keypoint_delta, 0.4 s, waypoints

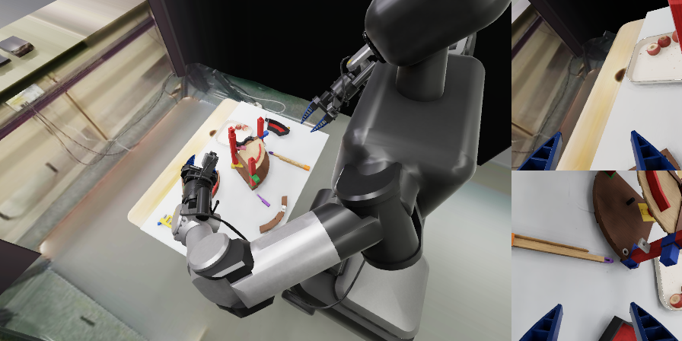R 219 759 675, -64 67 -39, -77 -52 37, 52. L -199 720 473, -11 34 94, 89 45 -6, 53. Camera 910, 0 86 51, 100 0 0

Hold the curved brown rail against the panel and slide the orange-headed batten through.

R551537466449469510489495561 L563547457581549430594554503
